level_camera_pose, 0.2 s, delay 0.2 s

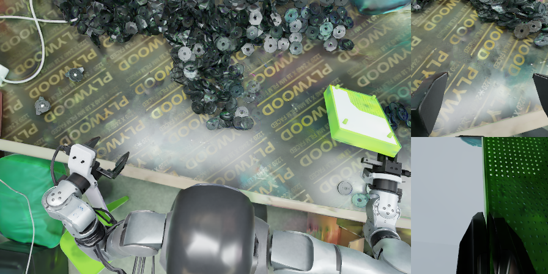R 419 678 62, 25 17 95, -97 9 24, 3. L -266 661 41, 39 59 71, 89 -5 -45, 82. Camera 851, -5 99 10, 100 5 0
R605669265525517595403509524003 L434665260539559571589495455082

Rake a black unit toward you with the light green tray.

R611657276526511596404508526000
